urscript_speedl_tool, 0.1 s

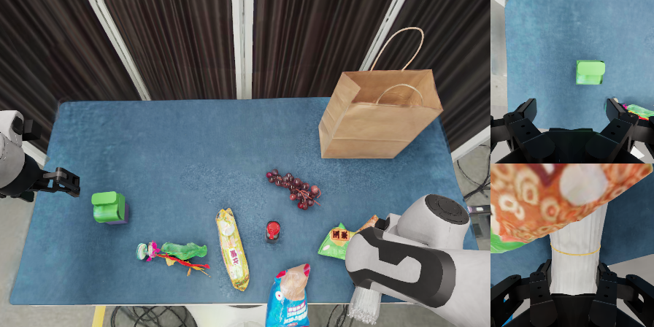R 277 828 27, -12 94 -33, 94 0 -34, 47. L -403 617 193, 0 100 0, 99 0 11, 85. Camera 857, -2 92 38, 100 2 0

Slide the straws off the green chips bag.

speedl(in_tool([0.063, 0.057, -0.023, 0.08, 0.01, 0.31]), a=5) # right
rq_move(233) # right
speedl(in_tool([0.000, 0.000, 0.000, 0.00, 0.00, 0.00]), a=5) # left
rq_move(1) # left
